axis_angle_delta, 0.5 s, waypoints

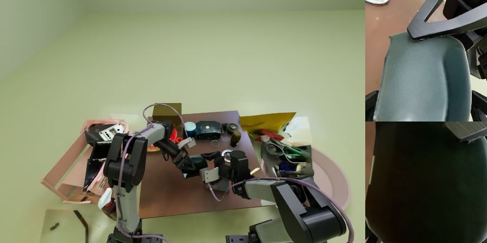R 299 -52 102, 56 72 -41, 51 10 86, 85. L 294 12 120, -26 -76 -60, -81 -17 57, 90. Camera -122 32 818, 70 2 -72, 1 -100 -1

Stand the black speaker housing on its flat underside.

right position: -0.1 0.1 -0.1; rotation: 0.01 0.94 0.33 0.3; gripper: 7.0
left position: -0.3 -1.2 -0.2; rotation: -0.80 0.09 0.60 1.4
